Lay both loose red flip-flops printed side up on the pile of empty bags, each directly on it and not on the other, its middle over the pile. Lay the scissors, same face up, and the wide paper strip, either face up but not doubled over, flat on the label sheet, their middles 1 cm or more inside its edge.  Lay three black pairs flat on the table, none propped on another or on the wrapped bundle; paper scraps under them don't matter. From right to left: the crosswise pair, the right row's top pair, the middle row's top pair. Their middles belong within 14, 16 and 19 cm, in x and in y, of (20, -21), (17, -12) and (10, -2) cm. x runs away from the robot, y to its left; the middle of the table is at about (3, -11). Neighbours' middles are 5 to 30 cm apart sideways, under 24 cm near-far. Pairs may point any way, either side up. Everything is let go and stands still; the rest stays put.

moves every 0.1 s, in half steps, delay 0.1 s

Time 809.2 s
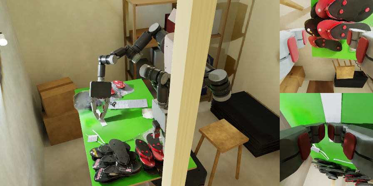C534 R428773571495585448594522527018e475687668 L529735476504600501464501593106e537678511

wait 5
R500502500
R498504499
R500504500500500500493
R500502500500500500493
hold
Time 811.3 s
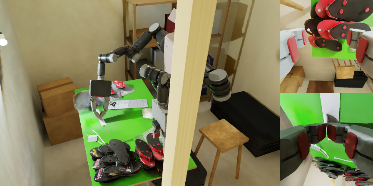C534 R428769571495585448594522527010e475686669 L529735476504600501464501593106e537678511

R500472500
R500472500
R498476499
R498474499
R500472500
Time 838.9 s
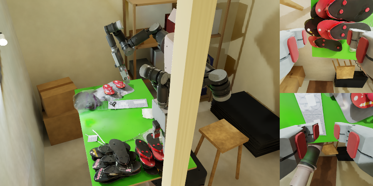C534 R476740643534592483500518598048e468682697 L529735476504600501464501593106e537678511

hold
hold
hold
hold
hold
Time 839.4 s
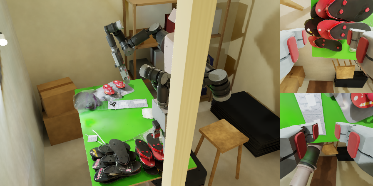C534 R476740643534592483500518598043e468682697 L529735476504600501464501593106e537678511

hold
hold
hold
hold
hold
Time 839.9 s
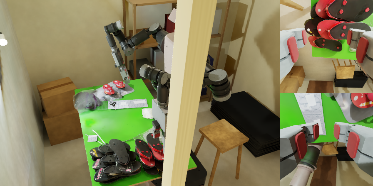C534 R476740643534592483500518598048e468682697 L529735476504600501464501593106e537678511

L497500497500504500500e501500498
L486502486497512501500e500500494
L472502473496524505500e501500485
L457502461495534507500e500500477
L444504454493544506500e502500471
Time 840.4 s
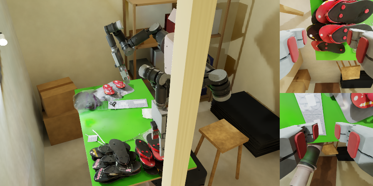C534 R476740643534592483500518598045e468682697 L523736471501600498480502598106e537678508

L434506452493552508500e502500467
L429508455495558509500e503498463
L425512462497562509500e505496457
L420514473498564510500e508496456
L420518486502566511500e508496454
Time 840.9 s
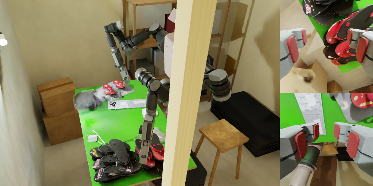C534 R476740643534592483500518598046e468682697 L503739461490599497536507593106e538678498

L426520498505564510500e511494453
L433520509507560511500e513494454
L440520518508558514500e514496456
L448520526512552515500e515496459
L456516533513546516500e515494459
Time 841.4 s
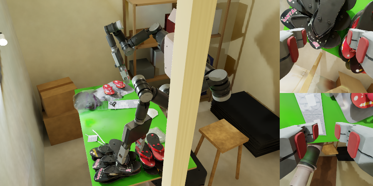C534 R476740643534592483500518598047e468682697 L485744465480597513580509559106e541677487

L464512536513540516500e516496463
L471508532512534515500e514494467
L476506530510528512500e512494473
L480502525509520510500e510494478
L487500517507514509500e508496484
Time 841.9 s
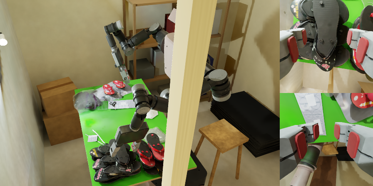C534 R476740643534592483500518598044e468682697 L476746474474592530593515535106e544676479

L495500509504508506500e505500491
Le501498496
hold
hold
hold
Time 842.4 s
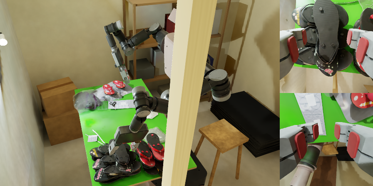C534 R476740643534592483500518598048e468682697 L476746475473590533593517531106e545675477

hold
hold
hold
hold
hold
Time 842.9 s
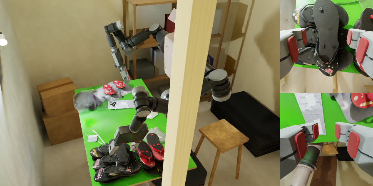C534 R476740643534592483500518598044e468682697 L476746475473590533593517531106e545675477

hold
hold
hold
hold
hold
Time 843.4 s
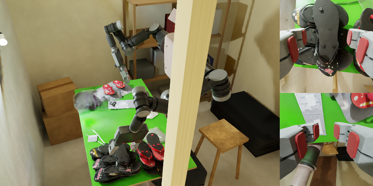C534 R476740643534592483500518598048e468682697 L476746475473590533593517531106e545675477

hold
hold
hold
hold
L496510501500500500484
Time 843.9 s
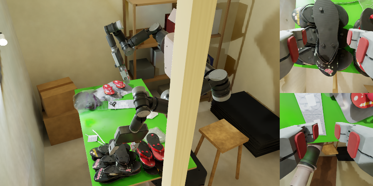C534 R476740643534592483500518598046e468682697 L476746475473590533593517531106e545675477

L491522501500500500484
L491526501500500500505
L496518501
L497518503e507508488
L497524503e509512486
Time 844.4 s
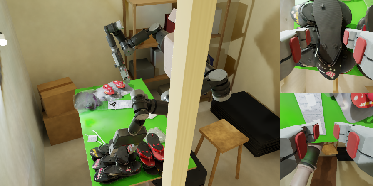C534 R476740643534592483500518598046e468682697 L473751475472590533593517531090e545677477

L500528500
L499522502
L499510502501500498460
L499502502501500498460
L500498500500500500460
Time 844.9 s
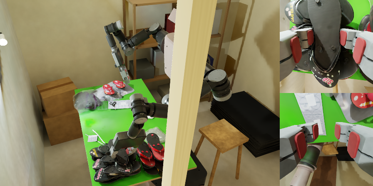C534 R476740643534592483500518598047e468682697 L473755476473591533594516532044e546679476

L500500500500500500467
L501500498500500500470
L500500500500500500470
L500500500500500500470
hold
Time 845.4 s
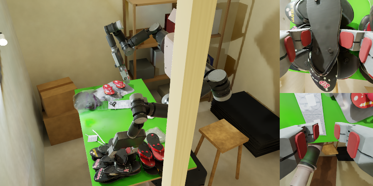C534 R476740643534592483500518598043e468682697 L473755476473591533594516532041e546679476

hold
hold
hold
hold
hold
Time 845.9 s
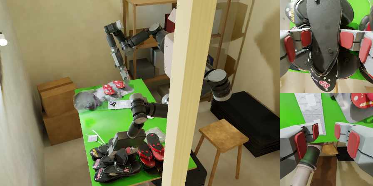C534 R476740643534592483500518598048e468682697 L473755476473591533594516532041e546679476

hold
hold
hold
hold
hold
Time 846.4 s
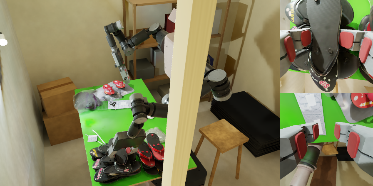C534 R476740643534592483500518598043e468682697 L473755476473591533594516532041e546679476

hold
hold
hold
hold
hold
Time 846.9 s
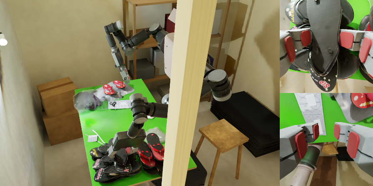C534 R476740643534592483500518598048e468682697 L473755476473591533594516532041e546679476

hold
hold
hold
hold
hold
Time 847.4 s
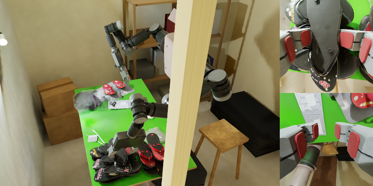C534 R476740643534592483500518598044e468682697 L473755476473591533594516532041e546679476

hold
hold
hold
hold
hold
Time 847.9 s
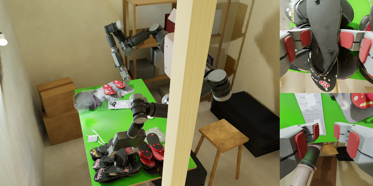C534 R476740643534592483500518598048e468682697 L473755476473591533594516532041e546679476

hold
hold
hold
hold
hold
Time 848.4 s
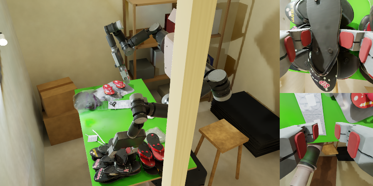C534 R476740643534592483500518598045e468682697 L473755476473591533594516532041e546679476

hold
hold
hold
hold
L500488500
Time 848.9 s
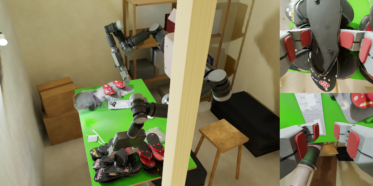C534 R476740643534592483500518598046e468682697 L473755476473591533594516532040e546678476

L500476500
L498472499
L500480500e505494487
L500478500e507492486
L501476496
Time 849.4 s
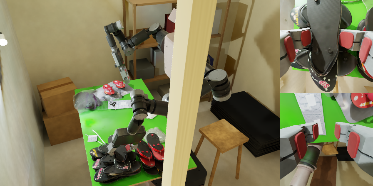C534 R476740643534592483500518598047e468682697 L473750476473590533594516531040e546675475

L501472498
L501478498
L498490499
hold
hold
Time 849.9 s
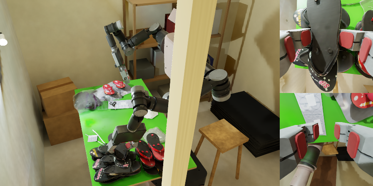C534 R476740643534592483500518598043e468682697 L473745476473591533594516531040e546673474

hold
hold
hold
hold
hold
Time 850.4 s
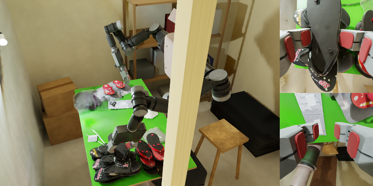C534 R476740643534592483500518598048e468682697 L473745476473590533594516531040e546672474

hold
hold
hold
L499500502e500504500
L497500509499496497490e496502505
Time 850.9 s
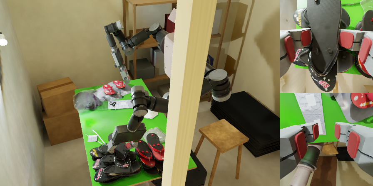C534 R476740643534592483500518598043e468682697 L473745476473590533594516531040e546672475

L492500521498494495490e491502514
L488498532496492492490e487496519
L485494541495488490490e483494524
L481492551495486490490e481494529
L478490560493486491490e479494535
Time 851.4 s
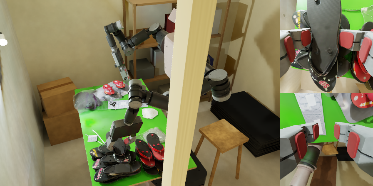C534 R476740643534592483500518598048e468682697 L470744484477593528591510541040e543672479

L478488566493484491490e477494539
L478486573492482493490e479492541
L478484577491482495490e480494544
L481484580491484497490e481490546
L483482581492484497490e483490547
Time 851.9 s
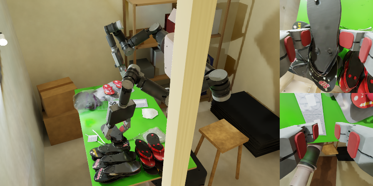C534 R476740643534592483500518598043e468682697 L464740503479596516582508556040e538670490

L485480582494484500490e485488546
L488482579493484502490e487492542
L491484571493486502490e490492539
L494484564495488502490e491492535
L498486552497492503490e494496528
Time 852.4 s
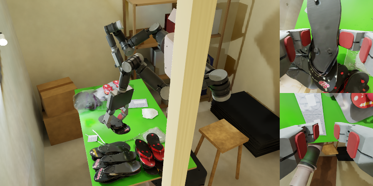C534 R476740643534592483500518598048e468682697 L461736522477597508572512568040e534668500

L499490538499494504490e498498518
L500496523e498498510
L501500509e500496506
hold
hold
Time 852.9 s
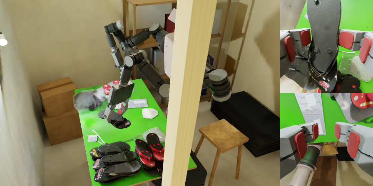C534 R476740643534592483500518598044e468682697 L461734527475596506570514570040e534667503

hold
hold
L493508508500496500490e500502506
L478532526501488503490e499518515
L464562553504482508490e500542523
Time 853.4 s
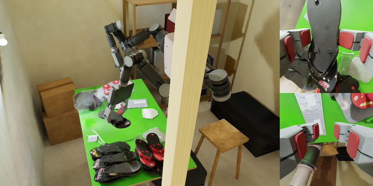C534 R476740643534592483500518598048e468682697 L459737531473596506567514573040e534670506

L456584584509478512490e504560531
L457592616514478514490e507568539
L465590641519480513490e511568545
L481578657523484513490e516564544
L497560654526488512490e520558539
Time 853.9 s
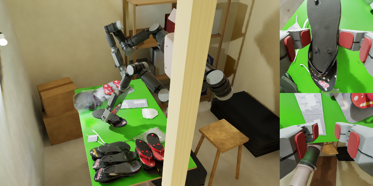C534 R476740643534592483500518598044e468682697 L448758562460591513549509587039e535683514

L507540632523494508490e518546532
L508522584513498505490e511526521
L505508534e504508508
L502502505
hold
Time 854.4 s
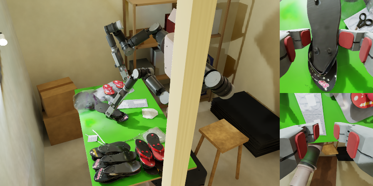C534 R476740643534592483500518598048e468682697 L449764581456587522546501589039e538691520

hold
hold
hold
hold
hold
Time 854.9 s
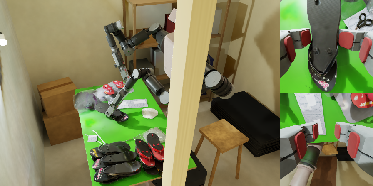C534 R476740643534592483500518598043e468682697 L449764581456587522546501589039e538691520

hold
hold
hold
hold
hold
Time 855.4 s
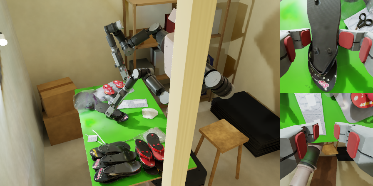C534 R476740643534592483500518598048e468682697 L449764581455587522546501589039e538691520

hold
hold
hold
hold
hold
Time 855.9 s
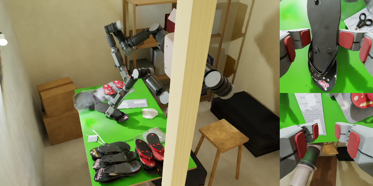C534 R476740643534592483500519598044e468682697 L449764581455587522546501589039e538691520

hold
hold
hold
hold
hold
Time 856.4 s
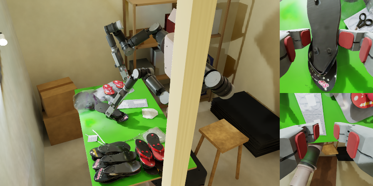C534 R476740643534592483500519598047e468682697 L449764581455587522546501589039e538691520

hold
hold
hold
hold
hold
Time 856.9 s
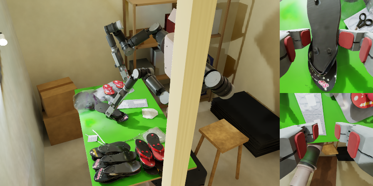C534 R476740643534592483500519598046e468682697 L449764581455587522546501589039e538691520

hold
hold
hold
hold
hold
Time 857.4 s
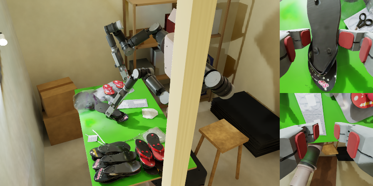C534 R476740643534592482500519598044e468682697 L449764581455587522546501589039e538691520

hold
hold
hold
hold
hold
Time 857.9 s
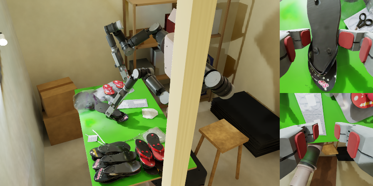C534 R476740643534592482500519598048e468682697 L449764581455587522546501589038e538691520

hold
L500512500
L500524500
L500528500
L500528500e515526516
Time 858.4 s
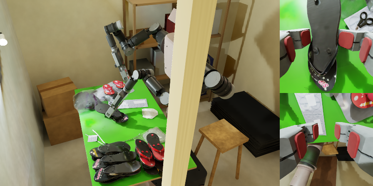C534 R476740643534592482500519598043e468682697 L449767581455587522546501589038e539693520

L502518501e514524520
L503508503503500499540
L500502500501500498540
L500500500500500500540
L499498502500500500516
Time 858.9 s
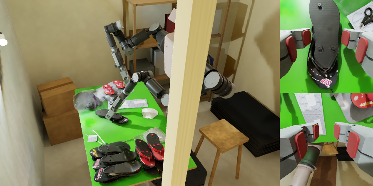C534 R476740643534592482500519598048e468682697 L449770580456587522546501589069e541696522

L500500500500500500514
L500500500500500500505
hold
hold
hold
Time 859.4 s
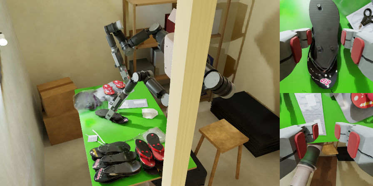C534 R476740643534592482500519598044e468682697 L449770581456587522546501589082e540695522

hold
hold
hold
hold
hold
